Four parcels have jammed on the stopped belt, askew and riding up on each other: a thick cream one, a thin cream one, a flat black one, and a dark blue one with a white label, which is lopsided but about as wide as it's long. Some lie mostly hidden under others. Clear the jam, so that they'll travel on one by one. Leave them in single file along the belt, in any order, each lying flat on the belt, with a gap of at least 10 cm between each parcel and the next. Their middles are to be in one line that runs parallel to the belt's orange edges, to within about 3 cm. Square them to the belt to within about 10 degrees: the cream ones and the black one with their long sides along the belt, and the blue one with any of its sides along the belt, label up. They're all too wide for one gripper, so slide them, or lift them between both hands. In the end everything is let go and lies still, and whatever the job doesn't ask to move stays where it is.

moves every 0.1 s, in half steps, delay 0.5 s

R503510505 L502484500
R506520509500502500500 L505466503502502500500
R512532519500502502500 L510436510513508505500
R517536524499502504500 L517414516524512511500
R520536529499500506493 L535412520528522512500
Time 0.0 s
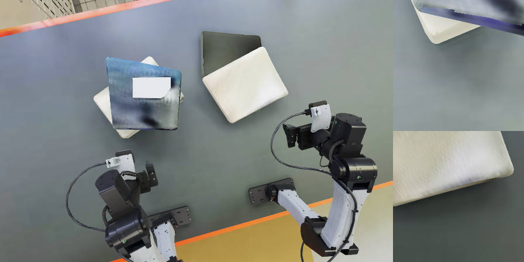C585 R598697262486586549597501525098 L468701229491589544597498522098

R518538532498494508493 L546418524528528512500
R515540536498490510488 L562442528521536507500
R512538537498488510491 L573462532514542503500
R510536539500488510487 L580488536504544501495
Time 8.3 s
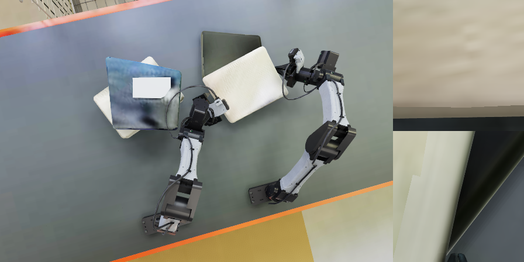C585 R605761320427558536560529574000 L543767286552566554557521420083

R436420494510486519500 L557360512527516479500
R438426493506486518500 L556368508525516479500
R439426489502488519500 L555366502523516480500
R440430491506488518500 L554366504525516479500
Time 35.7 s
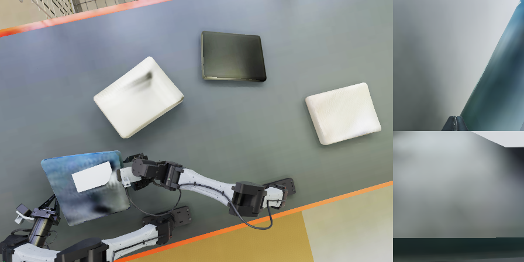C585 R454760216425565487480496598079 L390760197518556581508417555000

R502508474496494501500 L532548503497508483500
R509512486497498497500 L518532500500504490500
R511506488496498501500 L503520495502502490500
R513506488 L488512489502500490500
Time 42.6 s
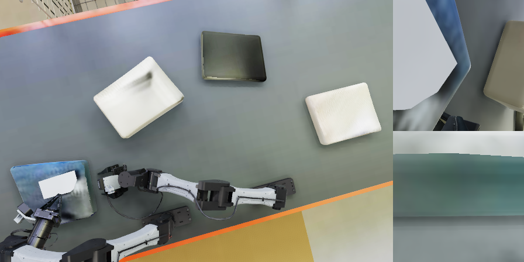C585 R427774203410538480478501598079 L397749199522558578517418555000

R548406580507508504493 L531500537501512504500
R550412580507508504490 L531502535499512504500
R550412582507508504493 L531502535499512504500
R551414585507510506491 L531502535499512504500
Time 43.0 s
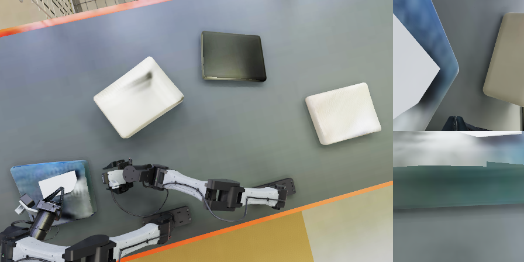C585 R434765210410540482482503598075 L399748206525559577524419554000

R553414585507510506493 L529502535501512504500
R556420584505510503490 L529502535501510504500
R556424584507510504493 L530504533501510504500
R556426584507510504491 L532502533501512504500
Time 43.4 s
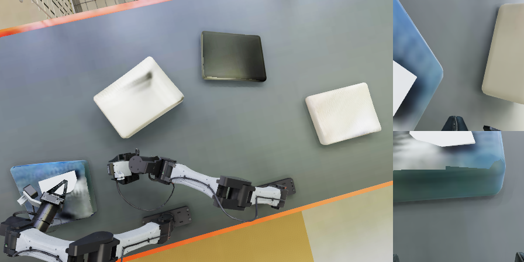C585 R441757220411543485485503599062 L402747212527560575532421552000

R558428584507510504494 L531502535499512504500
R558430584507510504490 L531502535499512504500
R558432584507510504493 L532502533501512504500
R560434584507510504490 L532502533501510504500
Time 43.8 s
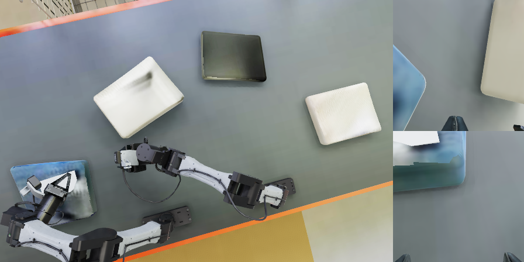C585 R449750230411545489489503599050 L406747218529561574540422549000

R560436584507512504493 L530504533501510504500
R560438584507512504491 L532504533500510502500
R560440582507512504494 L532504533500510502500
R560442582507510504490 L532504531500510502500
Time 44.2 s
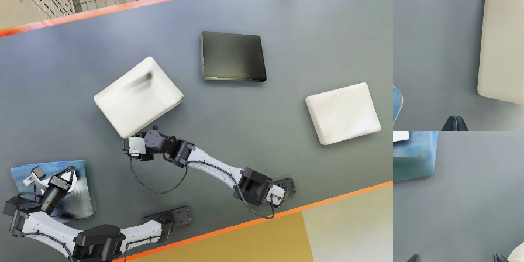C585 R457746242412547493494504600038 L409747225532562572547424545000

R560440582507510506493 L532504531500510502500
R559436586507512506490 L530502531502510502500
R557430586509512506493 L530504533502510502500
R553422587510512508494 L530504531502510502500
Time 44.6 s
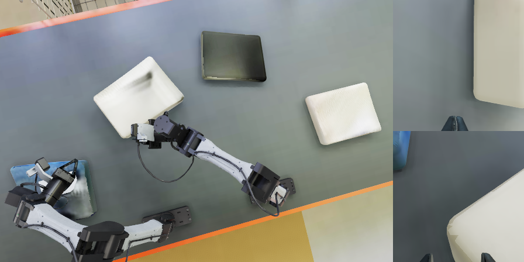C585 R465742253413549498500505600025 L412746231533563570554426540000

R551416589512510511500 L532504531502510502500
R552420591512510511492 L530502531502510502500
R552426591512510509495 L530502531502510502500
R553436589511510506500 L530502533502510502500
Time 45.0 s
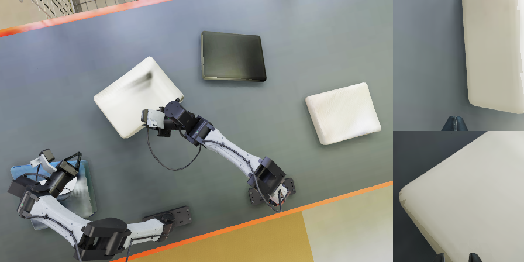C585 R474743265415553501506508600012 L415746237535563569560428535000

R553448589509510506500 L527502535501510504500
R550462591507510504500 L527502535501510504500
R552478591506510501500 L523500534501510504500
R552496593504510501500 L522498533503510505500
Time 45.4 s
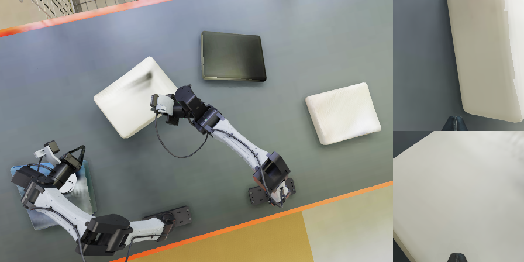C585 R482740277415553506512509599000 L419746243538563568565430530000

R552504591504510501500 L519498537505510507500
R550506591502510500500 L518498539505510507500
R548506590502508500500 L518500539503510507500
R535498567506506501500 L511502527501506504500
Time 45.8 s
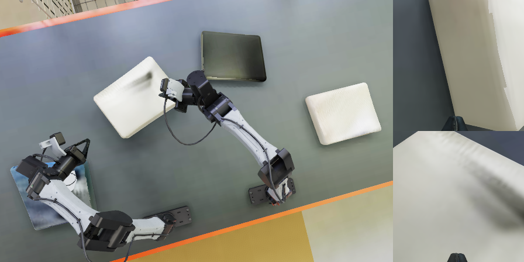C585 R489733289415552511517507598000 L423746249540564566569432524000

R530504560506504501500 L509506522502504502500
R525508554 L508510520502504500500
R525512556 L509508522500504500500
R526512549 L508510518
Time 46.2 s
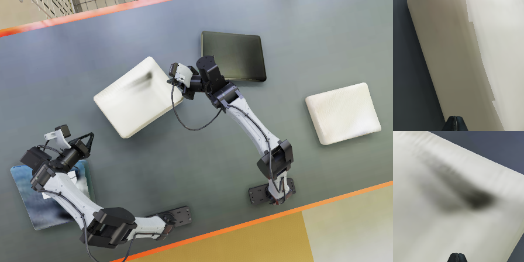C585 R497736303416553515523510597000 L427744256542564565574435517000

R519514537 L506512518500502500500
R511510527504500501500 L505516515
R506510522 L505516513498502498500
R506510522 L508516512
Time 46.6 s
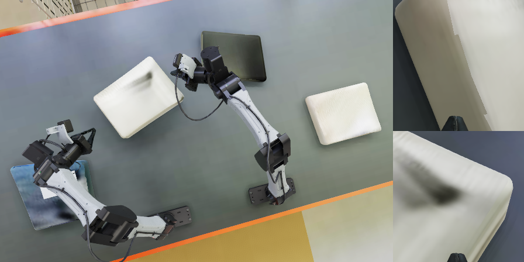C585 R499738309416552516524509597000 L429744259542564564576437513000

R506510522 L506516511498502498500
R503510523506500501500 L505516513
R504510521 L503516513498502498500
R504508521506498501500 L503518513
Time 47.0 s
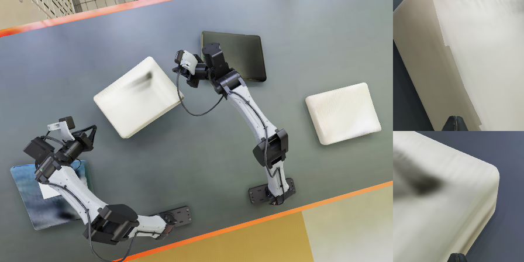C585 R500742312417553515524510596000 L430743261542564565578438511000

R504500519 L502520509
R506494518 L501522506
R509494516 L499522504497500495500
R509492516 L499522504497500495500
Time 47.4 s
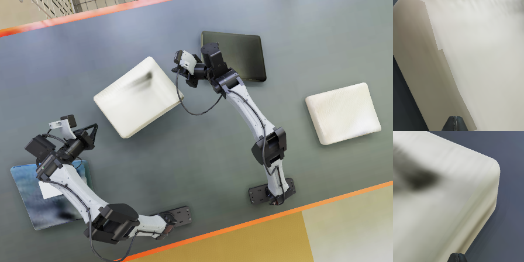C585 R500744312417553515524511596000 L431743262542564564578438510000

R509492516 L499522504497500495500
R509494516 L499522504497500495500
R509496514 L501518504
R510500512 L502510502
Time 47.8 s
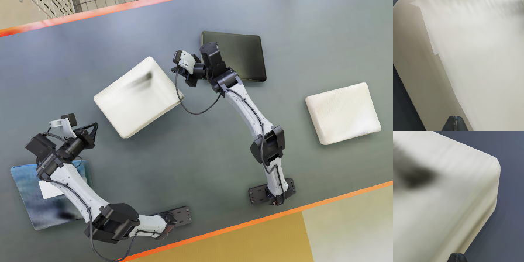C585 R499746313416553514523511597000 L431742263542564565579439509000

R510502510
R505500505
hold
hold
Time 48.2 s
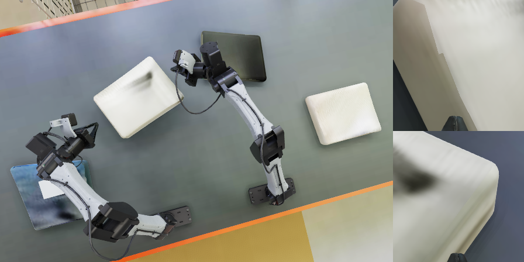C585 R499745313416552514522509597000 L431744263543564564578438509000

hold
hold
hold
R498518498 L502516500
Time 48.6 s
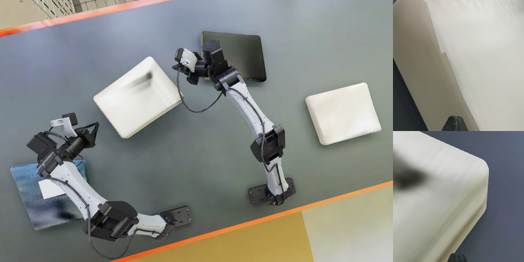C585 R500745315416552515523508597000 L431745263543564564578438510000

R497534497 L502534502
R495564495 L508564500
R497596487493500496500 L517590496493502492500
R494614482491498496500 L524604495490504490500
R494618480491498496500 L528604496492504490500
R491602478491498496500 L529590498493504492500
R485586472493496496500 L531580498493504492500
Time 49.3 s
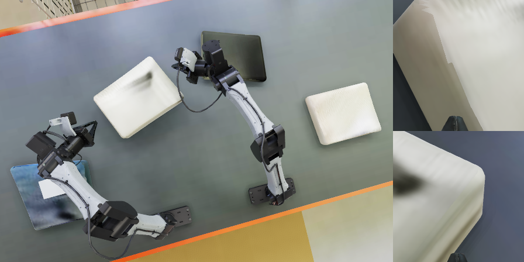C585 R500745316415550517523506597000 L429746265541563566580440508000

R477558466495494497500 L536554502493506492500
R468538458495492497500 L542536505493508492500
R463524451494490499500 L543518507497510493500
R463516451494488501500 L543510507500510492500
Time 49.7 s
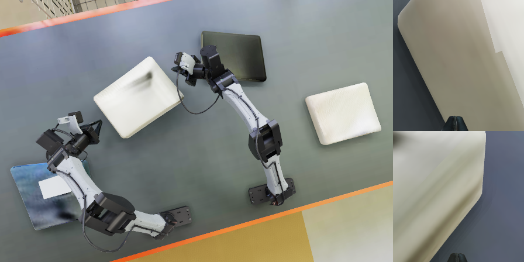C585 R499759316415551517523506597000 L431760266543563564579440507000

R463514445491486502500 L547504508503510486500
R460512440491482504500 L563498513506512483500
R457496435492480507500 L568484517508514481500
R451478432492478509500 L575470522511516478500
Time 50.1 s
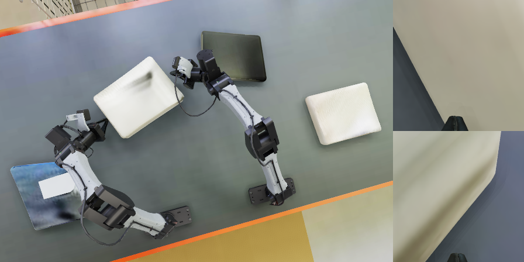C585 R497766314415551514521507597000 L435767269546564562579439504000

R453450435494478509500 L571446521512516480500
R454422437496480509500 L567424523514516481500
R453400441497480512500 L560408523516514483500
R453380443501480513500 L551392527521512490500
R449380444505480515500 L547400529522512491500
R446368447508478518500 L545394528522512492500
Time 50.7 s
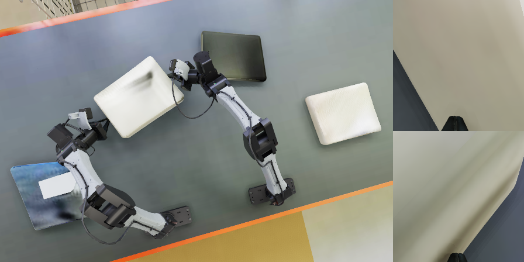C585 R495766312415551512519508598000 L436767269547564561579438504000

R444372447510478521500 L545406528522512492500
R441376449511478523500 L546416524522512494500
R444370447512478521500 L546412524522512494500
R444374445510478521500 L546416522520512494500
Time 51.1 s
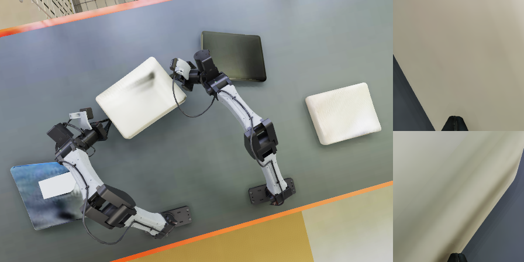C585 R497766311418556510521513597000 L438763268550563559576435506000

R444376447512478521500 L544418524522512494500
R444380447511478523500 L544422524522512494500
R444386445510478521500 L544426522522512494500
R444388445510478521500 L544428522522512494500
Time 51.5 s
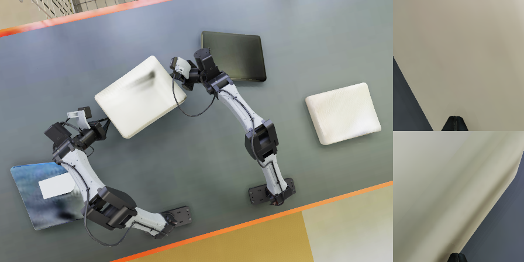C585 R497763311418556510521513597000 L438760269550563559576435505000

R444386445510478521500 L544428522522512494500
R444388445510478521500 L546428522522512494500
R444388445510478521500 L546428522522512494500
R444388445510478521500 L546428522520512494500
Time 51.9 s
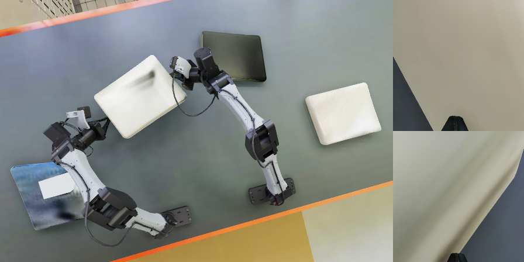C585 R497762311418556510521513597000 L438759269550563559576435505000

R444388445510478521500 L546428522520512492500
R450406430508480520500 L547430512520512492500
R453424416506480520500 L548430504520514492500
R461428387501482516500 L548434488518514492500
R463432365495482515500 L544438475518516492500
R457424378495480515500 L541440482518514492500
R451418375495478515500 L536450477518512492500
R447414396498478518500 L537452488518510492500
R452416381496478518500 L540454478514512491500
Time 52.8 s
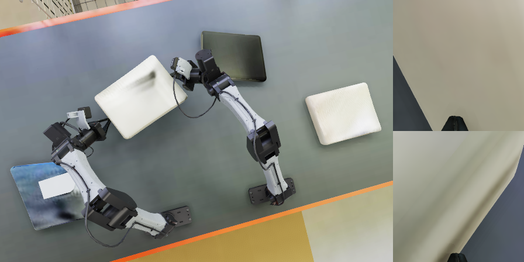C585 R498761310417555513522510597000 L439758268551563558575434505000

R456418370496478518500 L541454470513512488500
R455420378496478518500 L539454480514510491500
R454418373496476520500 L536456477516510493500
R461420367496478520500 L543458472512512490500
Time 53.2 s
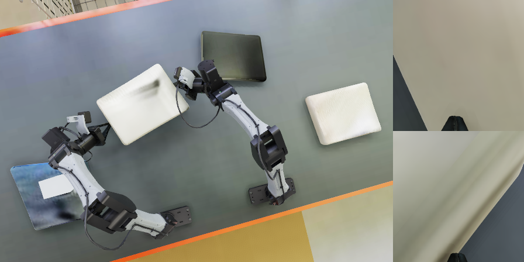C585 R501762300418557512524514596000 L439758262553563556574433504000

R460426379496478518500 L543458479512512490500
R459424375494478517500 L541460478514512491500
R463424367496478520500 L545462471512512490500
R462428379496478518500 L545462479512510490500
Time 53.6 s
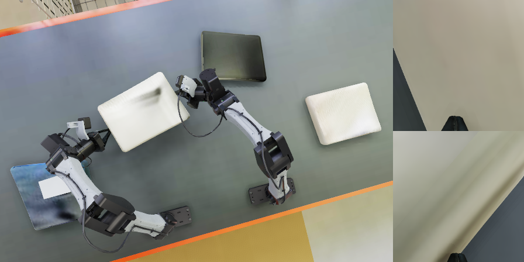C585 R502761293419557512524515596000 L439758258556563555573432504000

R462426373496476520500 L544462477512510492500
R467428368496478518500 L549460472512512492500
R465432378496478518500 L549460480512512490500
R464430374498478518500 L546464477512512492500
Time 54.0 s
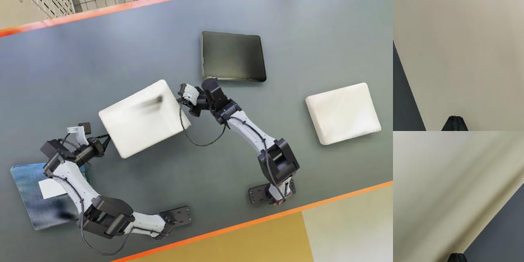C585 R505760283419557512526518595000 L440758251559562552571430504000

R467432366498478518500 L551464472511514494500
R475436351497478516500 L555466461511516494500
R466434374498476518500 L550464476513514495500
R467434376500478518500 L552464476513514497500
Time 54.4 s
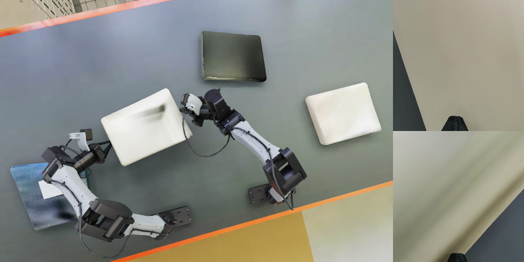C585 R507759275420558512528519594000 L441759246560563549571429504000

R473438369501480516500 L558466469513516497500
R478440354501480515500 L561468456511518496500
R475436351501480516500 L560470451513518499500
R476438356503482517500 L562472450513520499500
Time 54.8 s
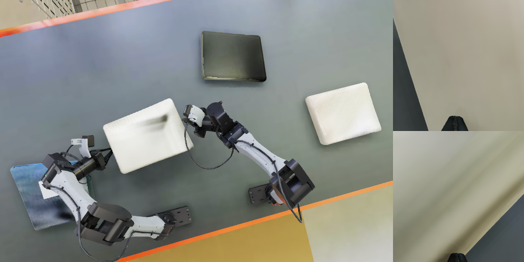C585 R509758264421560513530519594000 L442759238561564546572431501000

R479440360503482517500 L566472449511520498500
R479452369498480518500 L569480443513518497500
R477458380496480520500 L572486442513516495500
R470458400493478521500 L568486459512514490500
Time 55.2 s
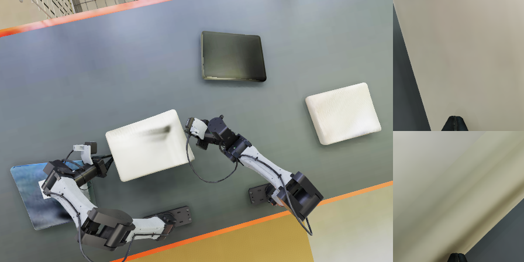C585 R512757252424562516532516593000 L443760231561567542575434497000

R467466417491478523500 L562494477512512490500
R462468430493478525500 L560502488513512488500
R463472433491478525500 L561504491511510486500
R463476433491476523500 L561498493510508484500
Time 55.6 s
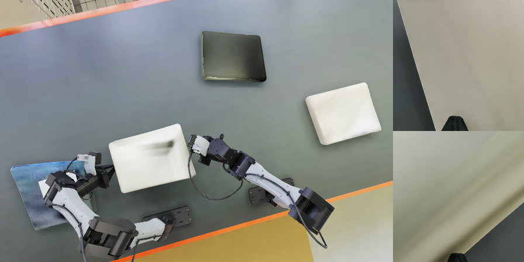C585 R515758238426565518534513593000 L445761220559571539579439492000

R463480435492476519500 L560498495508508483500
R463482435492474519500 L560496495504506480500
R464482437492474517500 L560498495502506480500
R464480437492474519500 L560500495502504480500
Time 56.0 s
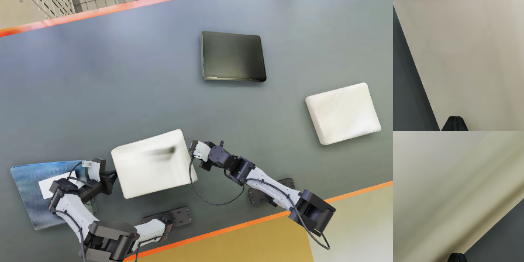C585 R516760236426565519536514592000 L446764217558572539581442487000

R462478437494474519500 L559504494502504480500
R462480437494474519500 L557506494500504480500
R462474439492474519500 L557504494500506480500
R462468437492474519500 L555504493500506482500
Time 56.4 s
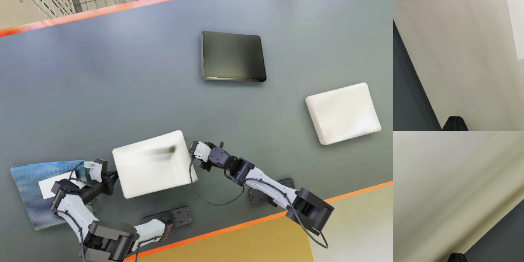C585 R517763235426565519537515592000 L446766217557572539581444484000

R460468436492474519500 L555504493500506480500
R460468436492474519500 L557504494498504479500
R460468436492474519500 L557504492498504479500
R460468436492472519500 L557504492498504479500
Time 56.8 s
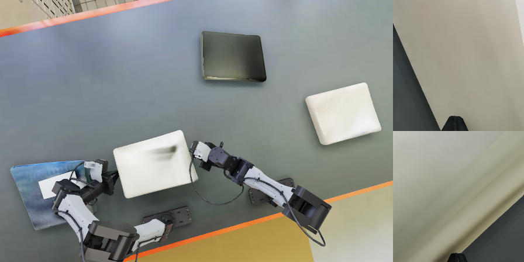C585 R517765235427565519537515592000 L446766217557572540581444484000

R460468436492472519500 L557502494498504479500
R460468436492472519500 L555502493498504479500
R471478445493478515500 L547502492497504483500
R479486453494482511500 L537504490499504487500
R495500464495490505500 L523504487497502493500
R509514475496496499500 L508504483497502497500
R529512488496502499500 L494488478497498497500
R547510498496508499500 L483472476497494497500
R558506516496514499500 L484446480500496502500
R558494537500520500500 L484428486502498509500
R556490545500520500500 L495414493504504517500
